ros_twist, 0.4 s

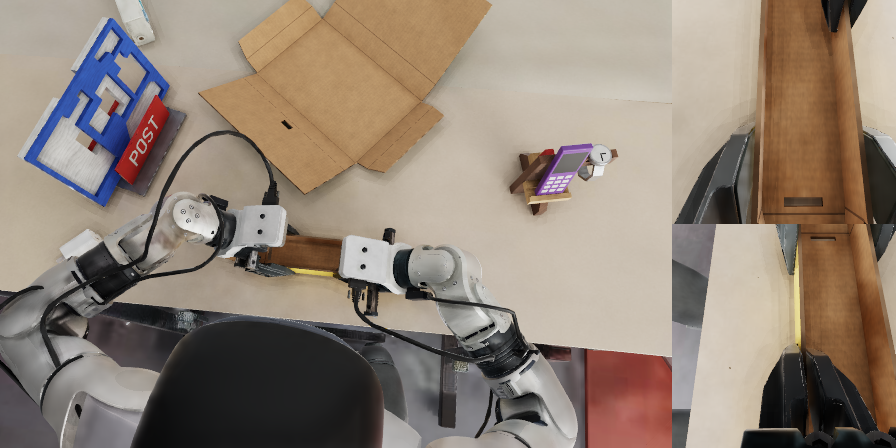R 210 -4 23, -5 72 -70, 100 10 2, 3. L 227 73 16, 5 -72 -69, -100 -7 1, 50. Camera 83 -21 684, 29 6 -96, 19 -98 0

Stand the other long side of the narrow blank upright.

right_twist: {linear: {x: 0.001, y: -0.003, z: -0.004}, angular: {x: -0.01, y: 0.02, z: -0.02}}
right_gripper: {position: 0.014}
left_twist: {linear: {x: 0.000, y: 0.001, z: 0.000}, angular: {x: 0.00, y: 0.00, z: 0.01}}
left_gripper: {position: 0.037}
